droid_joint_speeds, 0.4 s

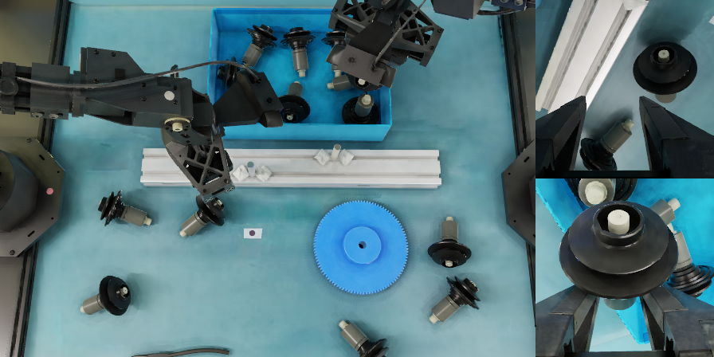R joints -32 10 12 0 70 -97, 205 -145 125, -1 -1 -100, 43 90 -1, 25. L joints 5 4 21 -1 66 -22, 32 119 121, 0 1 -100, -89 -46 -1, 34. Camera -184 3 801, 27 3 -96, 1 -100 -2

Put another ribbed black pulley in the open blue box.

[0.23, 0.33, -0.31, 0.00, -0.02, -0.85, 1.00, -0.45, -0.07, 0.24, 0.00, -0.17, -0.77, 0.45]
